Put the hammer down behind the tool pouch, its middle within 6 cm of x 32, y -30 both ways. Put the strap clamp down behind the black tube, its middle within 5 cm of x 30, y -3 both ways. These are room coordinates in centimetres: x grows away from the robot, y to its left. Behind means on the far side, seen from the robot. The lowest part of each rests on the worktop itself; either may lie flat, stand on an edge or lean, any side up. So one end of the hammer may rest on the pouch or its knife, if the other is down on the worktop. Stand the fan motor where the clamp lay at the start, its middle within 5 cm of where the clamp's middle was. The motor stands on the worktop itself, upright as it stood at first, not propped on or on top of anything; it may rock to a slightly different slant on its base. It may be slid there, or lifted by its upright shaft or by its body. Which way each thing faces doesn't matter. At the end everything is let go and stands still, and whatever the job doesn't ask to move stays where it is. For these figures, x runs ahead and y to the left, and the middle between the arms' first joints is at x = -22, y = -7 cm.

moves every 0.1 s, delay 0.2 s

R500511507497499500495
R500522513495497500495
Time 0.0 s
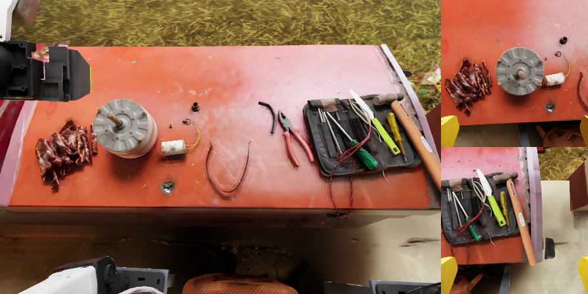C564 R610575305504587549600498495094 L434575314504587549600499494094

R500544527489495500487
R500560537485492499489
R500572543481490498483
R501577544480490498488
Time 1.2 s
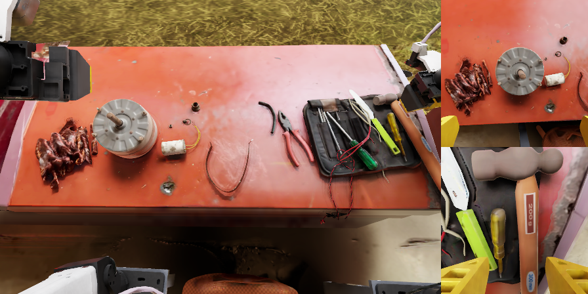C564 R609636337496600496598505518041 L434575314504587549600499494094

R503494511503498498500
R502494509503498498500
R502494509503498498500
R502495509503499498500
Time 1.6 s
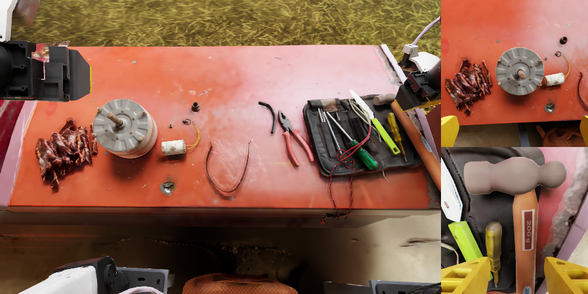C564 R609637339497600496598504520041 L434575314504587549600499494094

R502496507
R501499504
hold
hold
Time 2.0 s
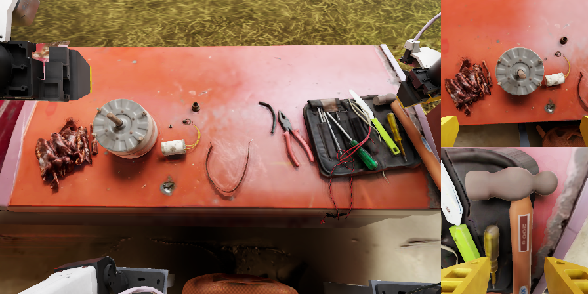C564 R610635341499600498598502521041 L434575314504587549600499494094

hold
hold
hold
hold
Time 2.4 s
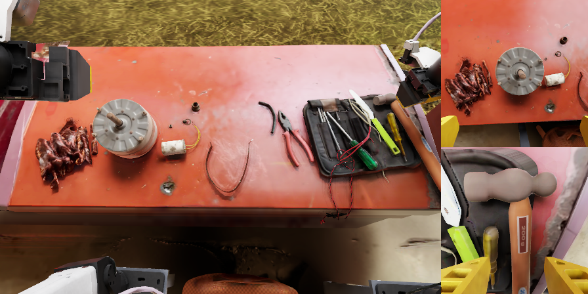C564 R610636341499600498598502521041 L434575314504587549600499494094

R500509508
R500519516
R500530513
R499535507
R499527500
R499523492497500501500
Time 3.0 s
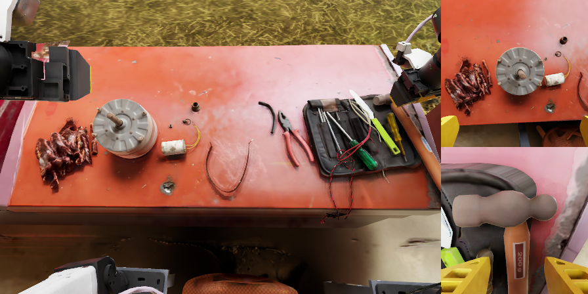C564 R610643347499600501598501521041 L434575314504587549600499494094

R499521489495500501500
R498520490495500501500
R499517490496500501500
R499515490497500501500
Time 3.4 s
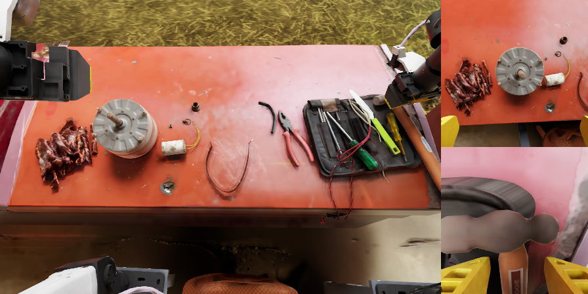C564 R610647347499600500598501521041 L434575314504587549600499494094

R499512490497500501500
R499510490497500501500
R499508491497500501500
R499508491497500501500
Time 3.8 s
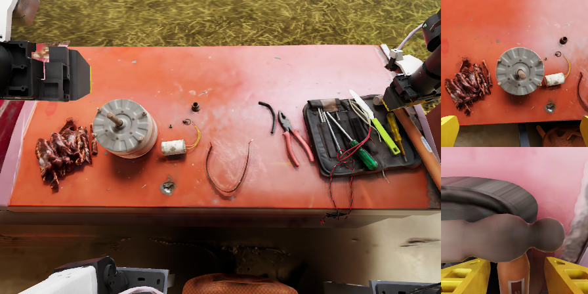C564 R610648347499600500598501521041 L434575314504587549600499494094

R499508491497500501460
R499506493498500501460
R500503496499501500482
R500503496499501500482
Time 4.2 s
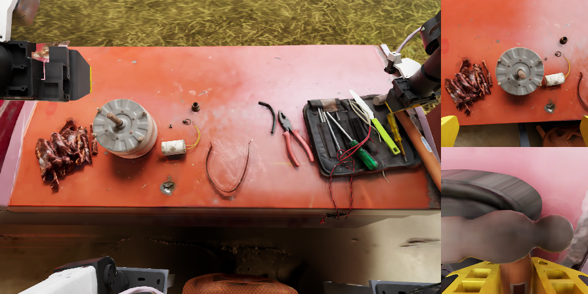C564 R610650345499600499598502522019 L434575314504587549600499494094

R499502496499500500482
R499502496
R500501496
R499488497
R498476498
R497460502
R497447507
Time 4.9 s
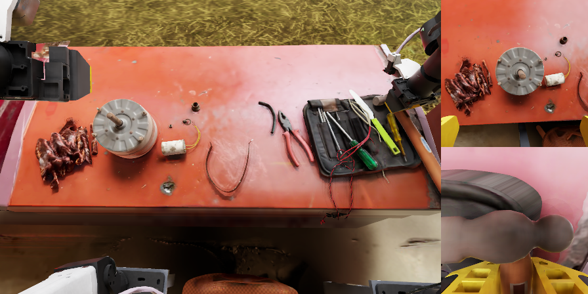C564 R609648343498600495598503522019 L434575314504587549600499494094

R498454517507501499490
R499468517508501499490
R499482509505501500490
R499484507504501500490
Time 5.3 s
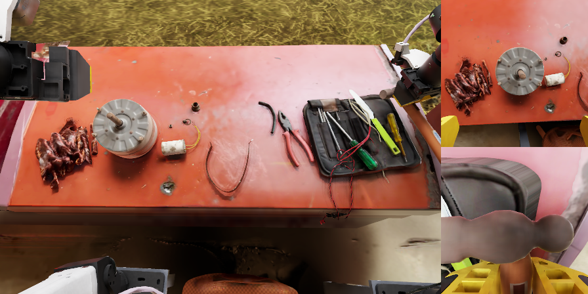C564 R609640345498600495597503522019 L434575314504587549600499494094

R499484507504501500490
R500484507504501500490
R500486507504501500490
R500490505503501500490
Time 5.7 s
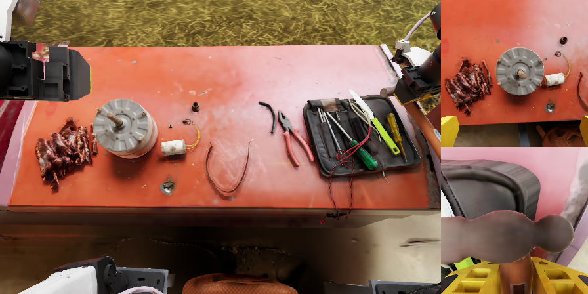C564 R609638345498600496597503522019 L434575314504587549600499494094

R499493502
R499495501
R499496501
R499496501
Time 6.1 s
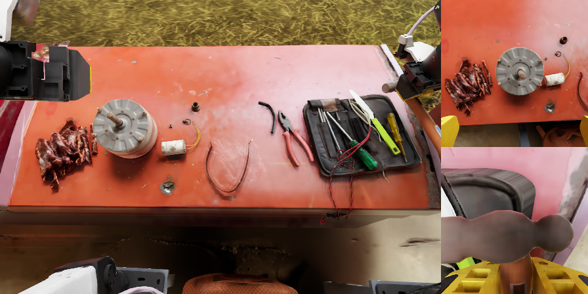C564 R609637346499600497598502521019 L434575314504587549600499494094

R499497501
R499497501
R500497501
R500497500
R500498500
hold
R500498500
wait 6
R492494504502495499490
R485490508503489498490
R469484517506479497490
R459480524508472495490
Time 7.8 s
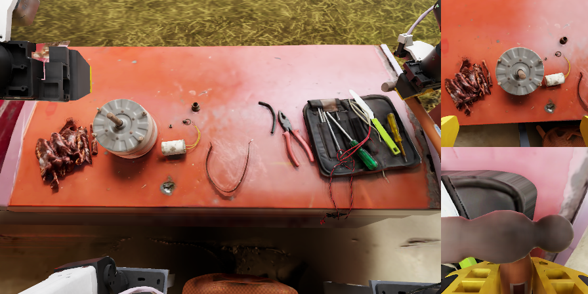C564 R607636347498600498597502524019 L434575314504587549600499494094

R454486527509466494490
R455497527508464493490
R458510526506464492490
R461519529506464491490
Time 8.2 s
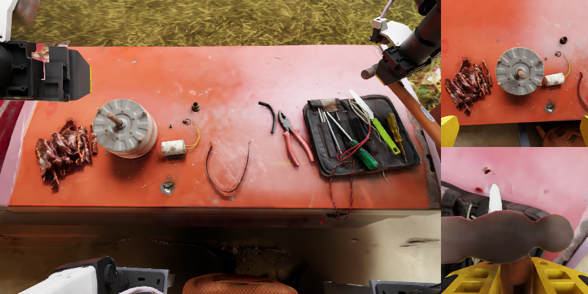C564 R587626355499599512582494557019 L434575314504587549600499494094

R460527530505463490490
R459532528504462489490
R459532528505462489490
R460531529507463489490
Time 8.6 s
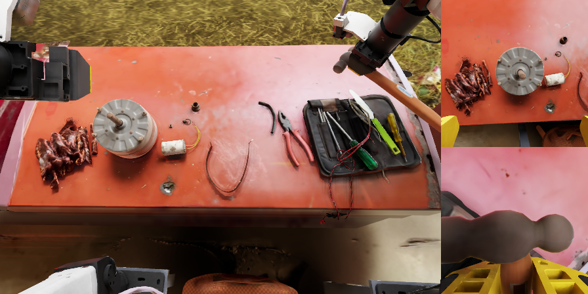C564 R573626363497598520559485579019 L434575314504587549600499494094

R469537525505468489490
R476544520503473489490
R486555515500479488490
R492562512499483488490
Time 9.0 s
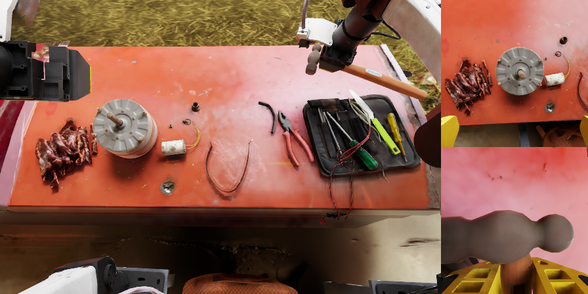C564 R558631370494596528528475593019 L434575314504587549600499494094

R496562509499486489490
R499562504497488489490
R504561497495492489490
R508559495494495491490
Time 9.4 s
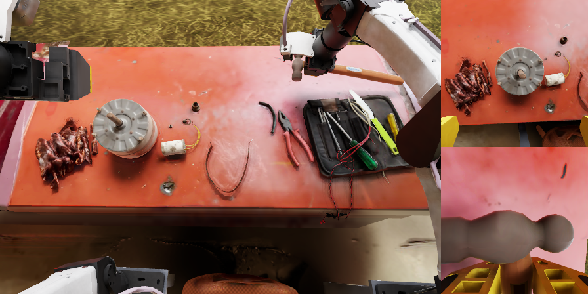C564 R553641375493595532512469594019 L434575314504587549600499494094

R510550494494498492490
R511541494495499492490
R510532498496499493536
R510528499495499493536
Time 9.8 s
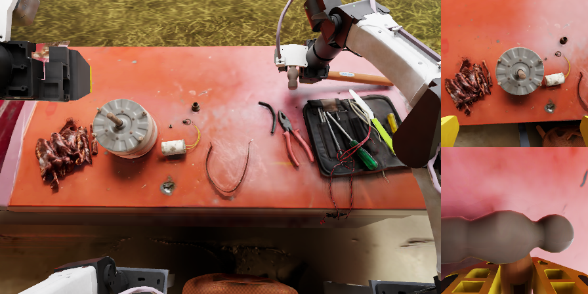C564 R553647374494595531508470595019 L434575314504587549600499494094

R508526499495499494527
R506530501496500496500
R507539497494500496500
R507542495493500495500
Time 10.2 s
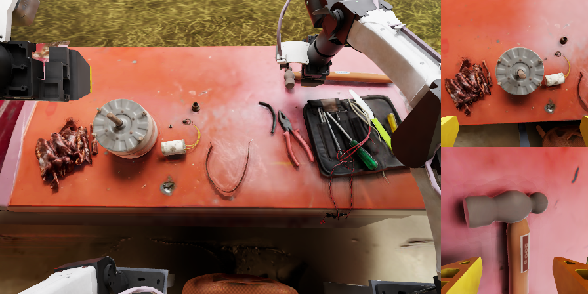C564 R553643376496594533507468594054 L434575314504587549600499494094

R507542495493500495500
R507542495493500496500
R506538495494500496500
R504526496496499497500
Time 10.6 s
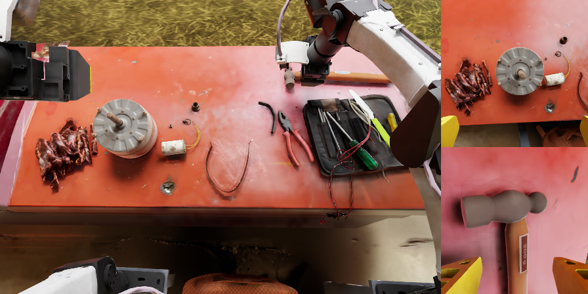C564 R554647375497595530507470595054 L434575314504587549600499494094

R503516496497500498500
R502510497
R501508497
R501506498
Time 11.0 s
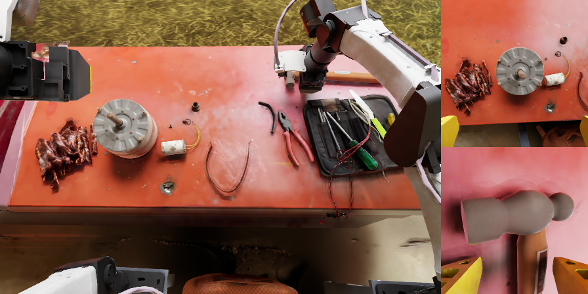C564 R554652375499596528506472596054 L434575314504587549600499494094

R500502498
hold
R500501498
R500490500501500501500 L510506499500501499495
R500479501503500501500 L519513498500501499495
R499460504507500502500 L537525496501501497486
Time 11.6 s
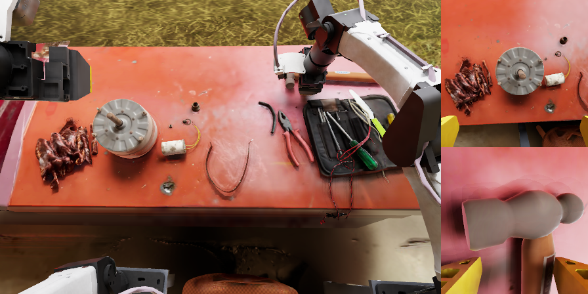C564 R554653374500596528506472596054 L434576314504587549600499494092

R498441506510500503500 L550532493502501496488
R504426500511504506500 L560539490502499494481
R509414495512507508500 L562542490501497494486
R523416476508517513500 L561545490500496494480
